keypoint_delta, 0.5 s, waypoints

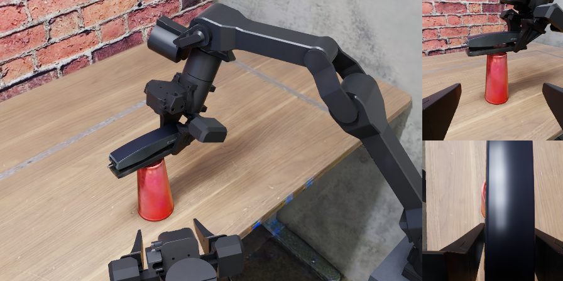R -75 572 661, -37 89 -27, -60 -1 80, 33. L -65 569 453, -26 9 96, 97 0 26, 82. Camera 724, 0 65 76, 100 0 0

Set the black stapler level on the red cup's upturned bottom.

R501507500478499526519500474 L500500500504500501496500499
